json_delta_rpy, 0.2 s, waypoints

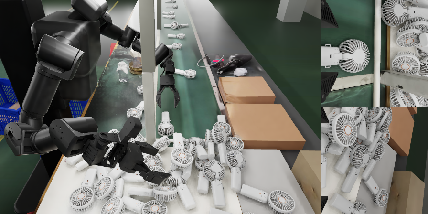R 376 -454 182, 76 30 -58, 36 -93 -1, 108. L 391 58 72, 3 -71 -70, -100 -3 -1, 72. Camera 369 -1012 804, -1 83 -56, 100 1 0

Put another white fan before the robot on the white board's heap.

{"left": {"position": {"x": -2.0, "y": 12.2, "z": -6.0}, "rotation": {"roll": 0.3, "pitch": 0.2, "yaw": 0.2}}}
